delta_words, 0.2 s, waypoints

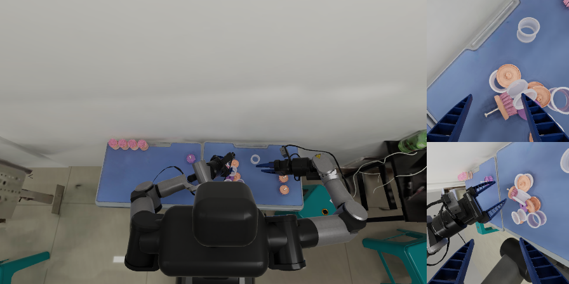R 236 1140 288, -84 53 12, 52 84 -11, 65. L 66 1260 352, 45 79 41, 63 5 -78, 71. Camera 1364, -1 93 36, 100 1 0

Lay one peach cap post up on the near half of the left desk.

R left 1 tipaway 0 open 1 L right 13 down 9 near 4 tipaway 0 open 1
